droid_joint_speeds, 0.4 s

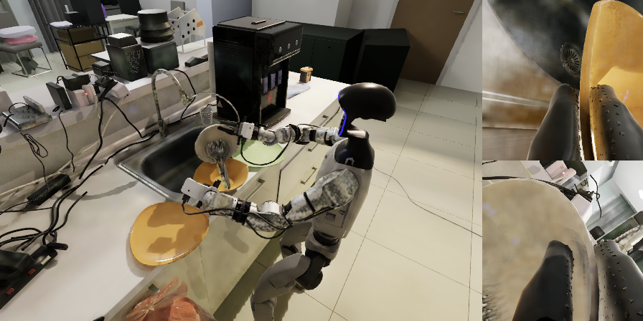R joints -65 -35 51 -15 15 53 -24, 425 -18 225, 94 28 20, 0 -59 80, 8. L joints -47 26 16 36 -49 68 -20, 426 128 50, 66 -63 -41, -18 -66 73, 7. Camera 20 682 683, 34 -72 -61, -91 -42 0

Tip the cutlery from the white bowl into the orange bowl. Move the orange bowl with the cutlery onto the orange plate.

[-0.07, -0.18, 0.40, 0.10, -0.36, -0.27, -0.06, 1.00, 0.00, 0.00, 0.00, 0.00, 0.00, 0.00, 0.00, 1.00]
